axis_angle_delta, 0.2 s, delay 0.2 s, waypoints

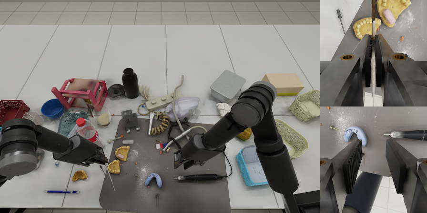R 434 -184 161, -1 28 -96, -1 -96 -28, 27. L 465 97 112, 11 -26 -96, 45 -85 28, 4. Camera 254 -114 771, 57 0 -82, 0 -100 0

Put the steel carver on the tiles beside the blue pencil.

right position: 1.0 -11.0 -1.0; rotation: -1.00 -0.05 -0.03 11.1; gripper: 3.0
left position: -2.0 10.0 -2.0; rotation: 0.35 0.30 0.89 26.8; gripper: 0.0
